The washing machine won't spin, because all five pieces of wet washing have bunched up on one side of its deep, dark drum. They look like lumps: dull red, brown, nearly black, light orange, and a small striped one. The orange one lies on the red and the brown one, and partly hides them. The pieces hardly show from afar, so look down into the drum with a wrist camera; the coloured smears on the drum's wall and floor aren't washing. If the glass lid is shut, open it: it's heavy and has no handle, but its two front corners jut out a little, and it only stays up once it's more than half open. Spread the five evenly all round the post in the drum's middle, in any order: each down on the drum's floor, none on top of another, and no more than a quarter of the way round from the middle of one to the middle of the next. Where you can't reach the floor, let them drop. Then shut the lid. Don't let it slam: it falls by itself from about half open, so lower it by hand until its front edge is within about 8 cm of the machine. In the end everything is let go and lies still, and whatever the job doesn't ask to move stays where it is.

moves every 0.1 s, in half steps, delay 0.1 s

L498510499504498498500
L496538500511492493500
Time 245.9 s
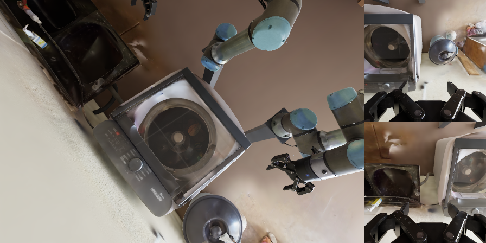C580 R448702409462588473562502422088 L584701232460587471560501420087

L493580500525484482500
L495624501539474474500
L502658504551464465500
L516682512561452459500
L532696524570440453500
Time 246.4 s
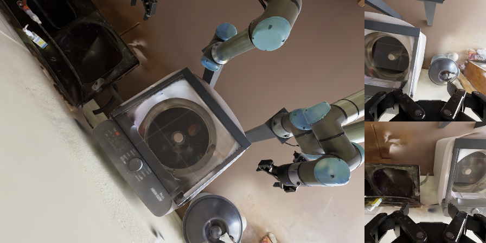C580 R448702409462588473562502422088 L584725233481598491575508434087

L549700536575430447500
L562696548581420441500
L570680562584412436500
L571658572584408431500
L567634579585406427500
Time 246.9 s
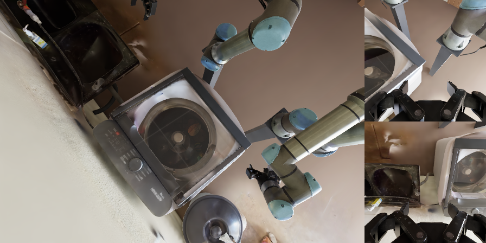C580 R448702409462588473562502422088 L596768243512585551599491492087

L557612577583406426500
L545592573582408423500
L532574563580414427500
L521560552577422429500
L513550540570432437500
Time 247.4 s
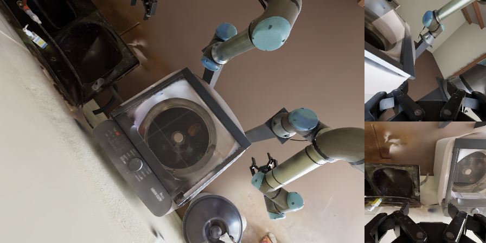C580 R448702409462588473562502422088 L608791260491530595564429529087

L508542530561444443500
L504534521552456454500
L502526513541468466500
L500516507527480478500
L501508503511492490500
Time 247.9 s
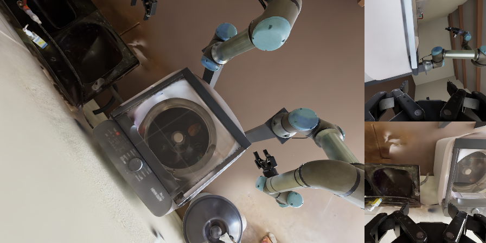C580 R448702409462588473562502422088 L609800265459499591522403509087

hold
hold
hold
hold
L492498509
L484498519
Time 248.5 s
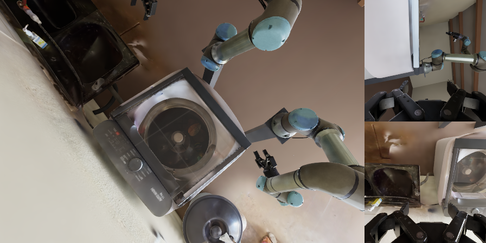C580 R448702409462588473562502422088 L609800266458498591519402506087

L479496525
L479496525
L479496525
L479498525
L479498525
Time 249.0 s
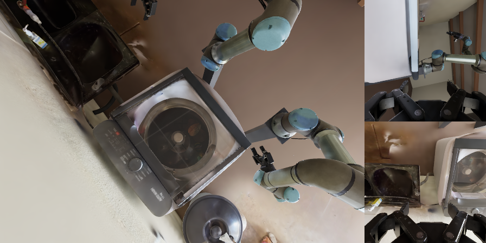C580 R448702409462588473562502422088 L605800271458497591519402506087

L483498520
L488498516
L491498511
L492498509
L491500507
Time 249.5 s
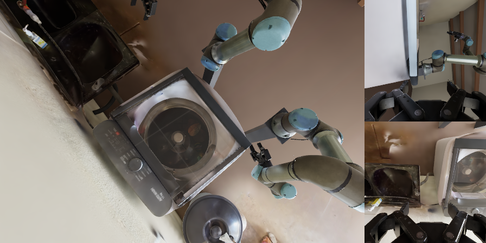C580 R448702409462588473562502422088 L601799276458497591519402506087

L491500507
L494498506
L500496504499500502500
L502496501
L500496500
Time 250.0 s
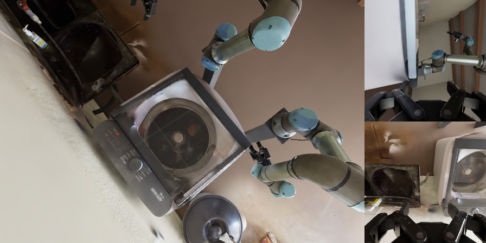C580 R448702409462588473562502422088 L601799277458498591520402506087

L500496500
L500496500
L500496500
L500496500
L500496500
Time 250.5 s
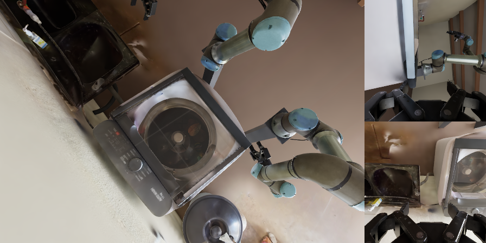C580 R448702409462588473562502422088 L601798277458498591520402507087

hold
L500496500
L500496500
L500496500
L500496500501498498500
L500496500
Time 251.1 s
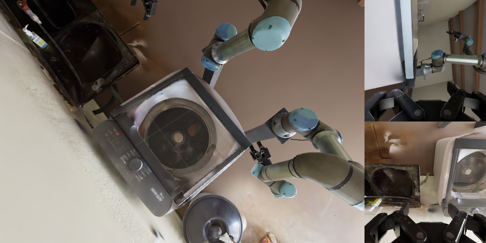C580 R448702409462588473562502422088 L601798277458498591520402507088

L500494500
L501496498
L501494498
L501496498
L500494500
